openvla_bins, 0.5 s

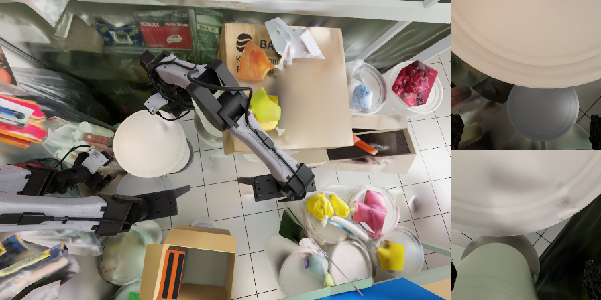R -236 -182 717, -26 30 92, -72 -69 2, 94. L -466 70 659, 14 -12 98, 74 67 -2, 94. Camera 564, 7 -16 -98

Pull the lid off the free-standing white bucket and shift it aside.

128 128 128 128 127 128 255 128 128 128 129 128 129 255
